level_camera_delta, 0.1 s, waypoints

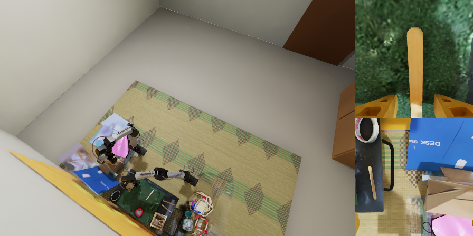R -607 1506 409, -23 88 -42, -87 1 50, 94. L -407 1787 263, -8 99 -10, -82 -1 57, 29. Camera 1814, 0 87 49, 100 0 0

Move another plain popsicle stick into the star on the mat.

R500500500 L501508498500499499471
